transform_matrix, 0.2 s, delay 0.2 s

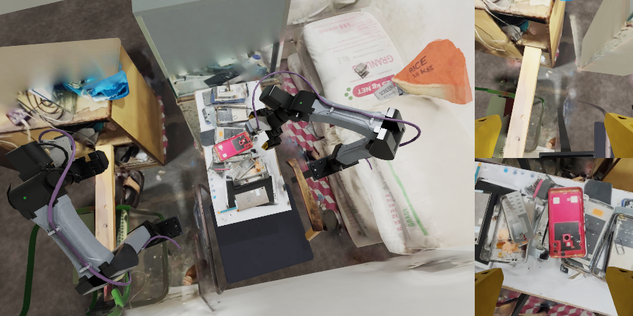R 202 -119 157, -5 58 -81, 100 6 -1, 93. L 273 438 302, 45 -1 -89, -2 -100 0, 93. Camera -12 50 1029, 18 -7 -98, -36 -93 0
right matrix: -0.043 0.998 -0.046 0.202 0.809 0.062 0.584 -0.119 0.586 -0.012 -0.810 0.157; gripper: 0.093
left matrix: 0.893 -0.021 0.451 0.273 -0.019 -1.000 -0.009 0.438 0.451 0.000 -0.893 0.302; gripper: 0.093

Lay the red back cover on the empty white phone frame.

done
